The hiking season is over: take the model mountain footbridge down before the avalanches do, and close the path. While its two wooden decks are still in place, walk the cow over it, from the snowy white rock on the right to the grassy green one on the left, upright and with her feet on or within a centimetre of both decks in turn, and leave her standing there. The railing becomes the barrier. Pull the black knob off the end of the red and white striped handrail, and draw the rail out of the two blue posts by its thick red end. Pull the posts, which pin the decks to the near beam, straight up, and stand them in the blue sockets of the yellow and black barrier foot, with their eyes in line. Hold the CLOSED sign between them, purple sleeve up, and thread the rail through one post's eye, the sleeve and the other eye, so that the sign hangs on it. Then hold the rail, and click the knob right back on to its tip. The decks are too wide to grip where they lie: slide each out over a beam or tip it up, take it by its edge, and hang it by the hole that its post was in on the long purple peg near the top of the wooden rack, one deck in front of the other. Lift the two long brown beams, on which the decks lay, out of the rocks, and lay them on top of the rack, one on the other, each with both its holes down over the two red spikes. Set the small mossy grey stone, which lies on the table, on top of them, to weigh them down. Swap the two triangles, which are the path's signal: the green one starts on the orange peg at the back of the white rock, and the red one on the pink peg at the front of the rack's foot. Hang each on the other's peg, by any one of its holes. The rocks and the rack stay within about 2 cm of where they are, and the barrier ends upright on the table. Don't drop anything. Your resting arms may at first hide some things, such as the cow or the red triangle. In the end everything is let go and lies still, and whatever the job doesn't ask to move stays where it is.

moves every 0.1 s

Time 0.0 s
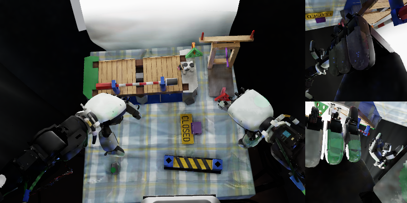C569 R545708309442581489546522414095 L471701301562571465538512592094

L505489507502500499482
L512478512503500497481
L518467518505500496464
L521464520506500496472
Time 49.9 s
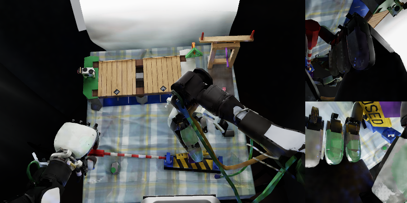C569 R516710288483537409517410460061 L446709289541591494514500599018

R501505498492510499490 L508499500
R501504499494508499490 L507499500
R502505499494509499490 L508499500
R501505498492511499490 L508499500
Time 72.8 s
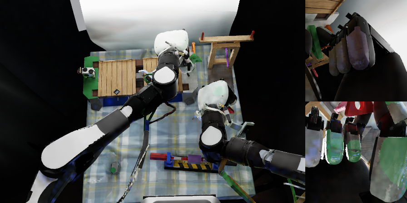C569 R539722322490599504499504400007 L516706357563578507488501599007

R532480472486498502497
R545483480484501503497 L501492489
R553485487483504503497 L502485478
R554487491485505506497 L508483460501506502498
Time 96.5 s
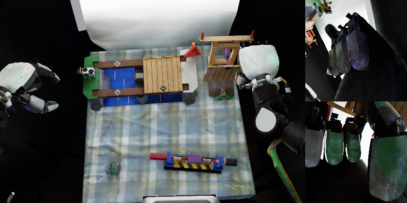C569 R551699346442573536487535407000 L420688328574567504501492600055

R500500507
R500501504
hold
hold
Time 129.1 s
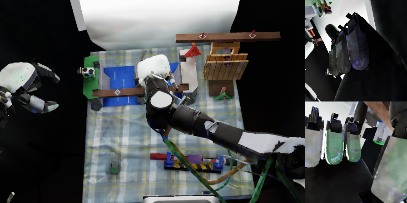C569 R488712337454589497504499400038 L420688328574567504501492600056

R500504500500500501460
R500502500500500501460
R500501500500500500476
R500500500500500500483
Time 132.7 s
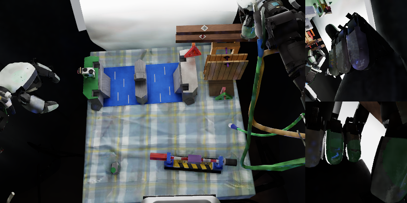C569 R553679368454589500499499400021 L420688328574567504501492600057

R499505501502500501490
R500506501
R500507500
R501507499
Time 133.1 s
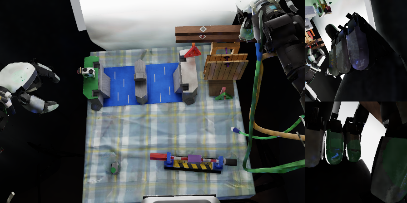C569 R553682368453588501499500400021 L420688328574567504501492600057

R500506500
R500504500
hold
hold
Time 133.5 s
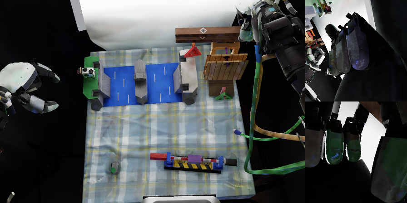C569 R553683368453588501499501400021 L420688328574567504501492600057

hold
R500503500
R500506500
R501507500
R501508499
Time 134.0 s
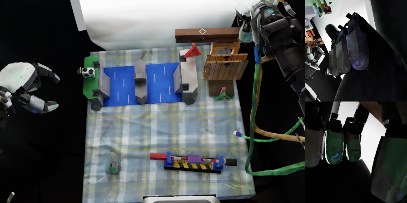C569 R552685368453588501499501400021 L420688328574567504501492600057

R501506500
R501503500500500499527
R500500500501501500527
R500500500500500500520
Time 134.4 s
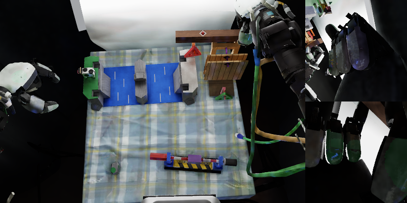C569 R553686368452588502498501400029 L420688328574567504501492600057

R500501499500499499513
R500501500500500500509
R500501500500500500507
R501500500500500500506
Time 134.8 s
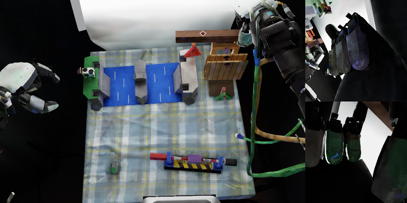C569 R552686368453588502499501400037 L420688328574567504501492600057

R500500500500500500505
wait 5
R507488499 L509504490501508504500
R514476499 L517508480502516507500
R531473491500501501509 L524511473502523508500
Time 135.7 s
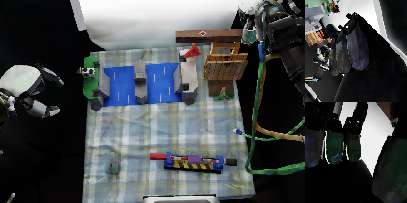C569 R555680368453588502500502400039 L423690323569572496515491598057

R544477481500502501509 L528513469501527508500
R557488472499502500513 L528512470501527506496
R561495468499502500512 L527511471502527504500
R552498471499502501513 L528513471501528502500
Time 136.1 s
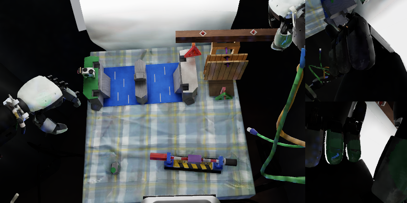C569 R574675358454589502499501400047 L432695311556579474552491585057

R542499476500502501510 L529515471500529502500
R529499483500501501510 L530517472499529501500
R517499488500500501508 L529518473498528501500
R511499492500500501507 L529520474497528500500
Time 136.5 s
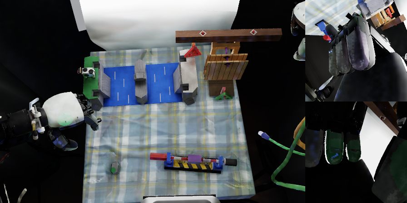C569 R584675352453588502498501400052 L440701300539581456578496562057

R508499494500500501506 L530522474496528499500
R505500497500500501506 L530523475496529499500
R502500498500500500505 L530523475495529499500
R501500499500500500505 L529521477495527499500
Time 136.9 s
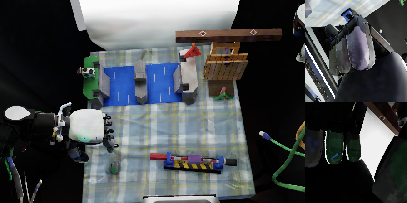C569 R585674351453588502498502400054 L449710290517578440596500528057

L528519479495526499500
L523515483495521499500
L519511488496516499500
L513508492498511499500
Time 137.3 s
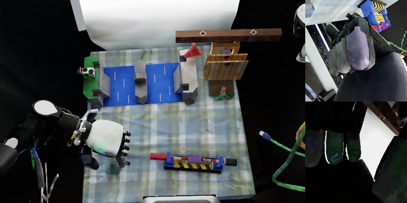C569 R586674351453588502498502400054 L456717282497574433600501497057

L510505494498508499500
L506503497499504500500
L504501500
hold
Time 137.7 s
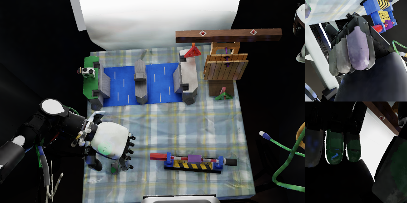C569 R585674351452588502498502400054 L458717281494574433600501492057

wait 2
L501509500
L502518500
L501521499
L500520498
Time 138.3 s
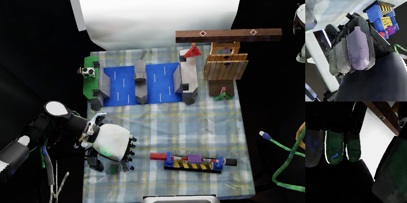C569 R585674351452588502498502400054 L458722281493574433600501492057

L501514498
L500511499
L501505500499500499460
L500502500499500500460
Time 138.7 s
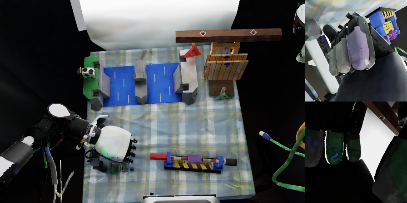C569 R585674351452588502498502400054 L458726281494573432600501492035

L500501500500500500460
L500501500500500500476
L500500499500500500481
L501500499500500500482
L500500499500500500482
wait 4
L500485501
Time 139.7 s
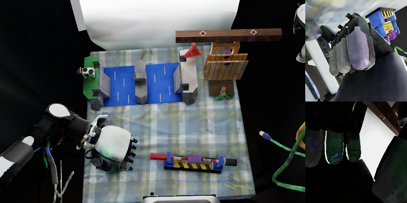C569 R585674351452588502498502400054 L458726281493573432600502492023

L501470501
L516460512506491495490
L529459523511483491490
L538463530512477491490
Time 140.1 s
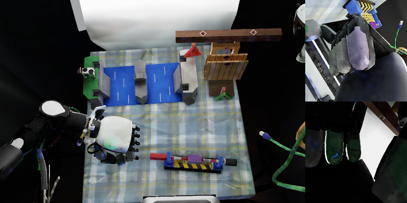C569 R585674351452588502498502400054 L466713287509578439600495508023

L542466533511475491490
L544469539509475492490
L543471542508476493490
L542472549506476493490
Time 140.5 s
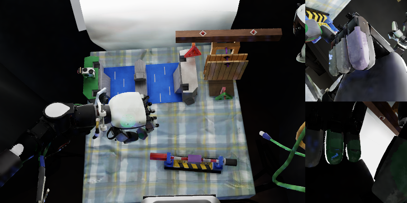C569 R585674351452588502498502400054 L481703301534583455591483537023

L541473552504477493490
L543474553502479494490
L545474552500480495490
L548473552499481495490
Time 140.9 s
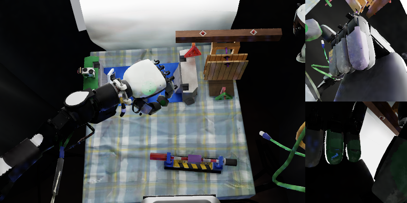C569 R585674351452588502498502400054 L498692324554580473571475566023

L547473553498481496490
L548472553495481497490
L550472553493480497490
L550470555492479499490
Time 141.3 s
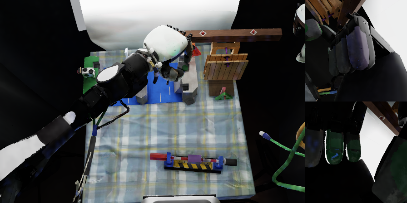C569 R585674351452588502498502400054 L513683345563576484547479586023

L551470554491478500490
L549472548490477500490
L546474542490476499490
L539483532491479499490
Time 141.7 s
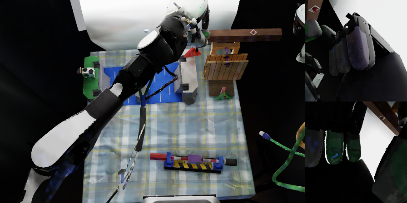C569 R585674351452588502498502400054 L525676361565576494519491598023

L533490524492482499490
L522502513495489500490
L514511505499495500490
L507513501
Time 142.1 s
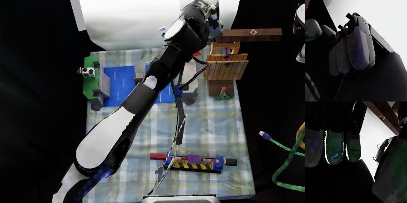C569 R585674351452588502498502400054 L535676367567575499502499600023

L502512500
L500505501
L500499502
L501495502
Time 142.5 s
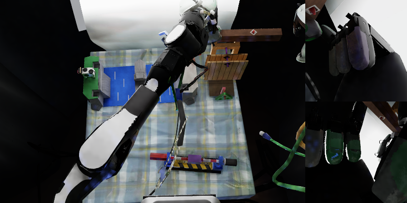C569 R585674351452588502498502400054 L534680367566575499502500600023

L501496501
L501496501
L501496501
L502496501
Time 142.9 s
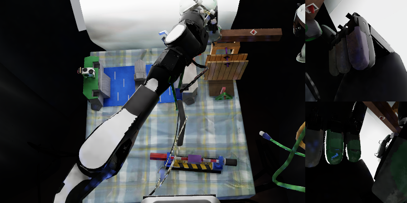C569 R585674351452588502498502400054 L534679367566575500502499600023

L501498500
hold
hold
hold
L502502500500498500490
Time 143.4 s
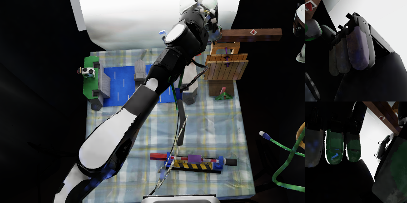C569 R585674351452588502498502400054 L534679368567574500501498600023

L504503501500497500490
L505505500500496500490
L510505498500496500490
L509506497500497501490
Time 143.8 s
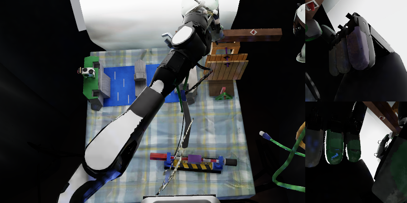C569 R585674351452588502498502400054 L536680368567574504496498600023

L509506497500497500490
L506504498500498500524
L503502499500499501524
L501501500500500500517
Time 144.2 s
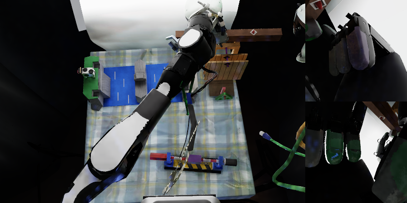C569 R585674351452588502498502400054 L538681367567574506494498600032

L500501500500500500511
L499501500500500500508
L500501499500500500506
L500501500500500500505
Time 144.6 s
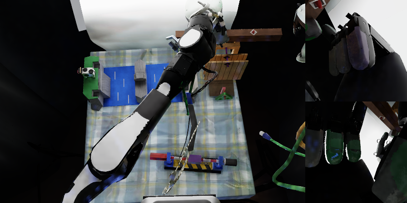C569 R585674351452588502498502400054 L538680368567574506493497600037

hold
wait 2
L487487496
L475474492
L466474486
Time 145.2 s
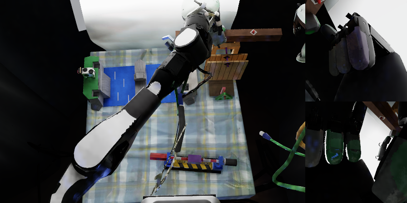C569 R585674351452588502498502400054 L534675365567574506494498600037

L464480481
L474491482
L478495480
L480493479
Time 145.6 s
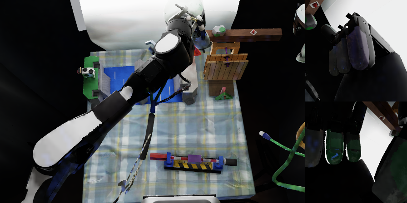C569 R585674351452588502498502400054 L524672358567574506493498600037

L482492479
L486494488
L487496491
L489496490
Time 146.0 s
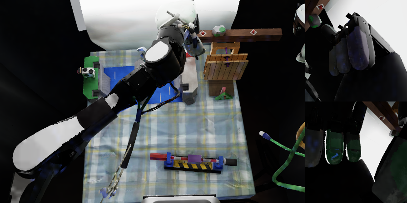C569 R585674351452588502498502400054 L520670353567574506493498600037

L490495490
L491496492
L492497494
L493497495
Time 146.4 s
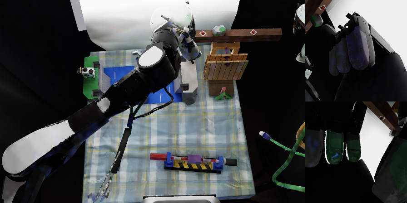C569 R585674351452588502498502400055 L517668350567574506494498600037

L494497495
L494497494
L494498495
L496499497
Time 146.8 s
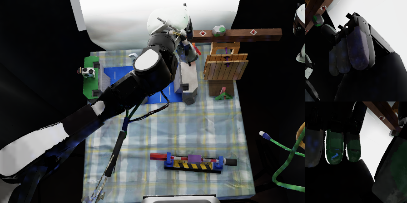C569 R585674351452588502498502400055 L515667348567574506494498600037

L498499499
hold
hold
hold
